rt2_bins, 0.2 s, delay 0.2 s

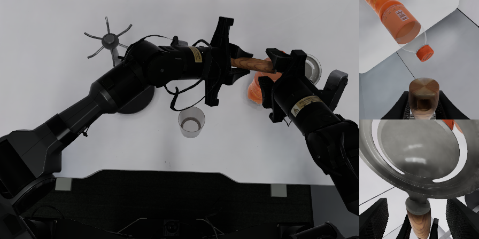R 326 -196 320, 80 29 -52, -57 10 -82, 56. L 339 -146 312, 29 -77 -57, 81 -12 58, 24. Camera 28 -30 971, 28 1 -96, 2 -100 0

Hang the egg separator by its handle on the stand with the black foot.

0 116 124 135 128 128 128 112 126 135 128 133 120 124 255
